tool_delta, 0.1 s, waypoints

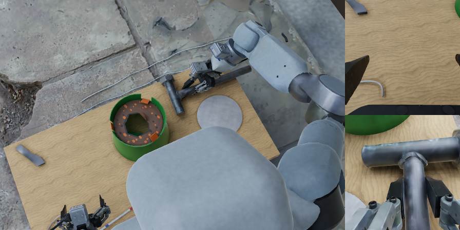R 41 1313 595, -64 71 -29, -39 2 92, 25. L -262 1258 227, -22 61 77, 96 -1 28, 101. Camera 1481, 0 93 37, 100 0 0

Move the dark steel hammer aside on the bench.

R503504502498500500525
